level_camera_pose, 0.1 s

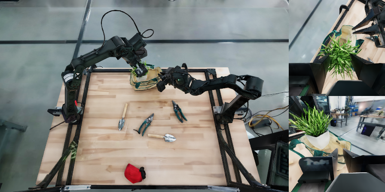R 91 776 509, -65 36 67, 72 -1 70, 13. L -34 709 517, 36 91 21, 51 0 -86, 51. Camera 925, -1 91 42, 100 1 0
R523694377435536567572499570013 L491677379536591521551500414051

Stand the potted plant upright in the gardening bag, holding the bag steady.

R523694377435536567572499570012 L492685380533592519551499414010
